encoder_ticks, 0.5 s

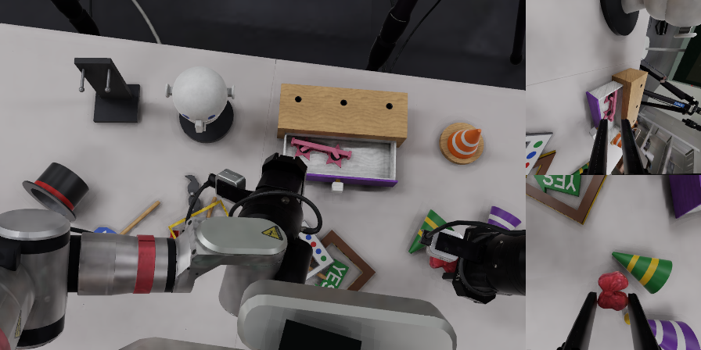R joints -42 -71 78 -88 90 -24 30, 244 -299 42, 6 31 -95, 98 -21 -1, 40. L joints -47 21 -76 -86 -21 63 -99, 349 -7 92, 71 -15 -69, 70 3 72, 15. Camera 129 11 934, 24 3 -97, 13 -99 0
1565,1242,2930,1051,3073,1779,2388,40,1512,2282,1179,1069,1809,2768,920,15

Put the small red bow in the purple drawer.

1681,1230,2768,837,3560,1746,3133,0,1512,2282,1179,1069,1809,2768,920,16
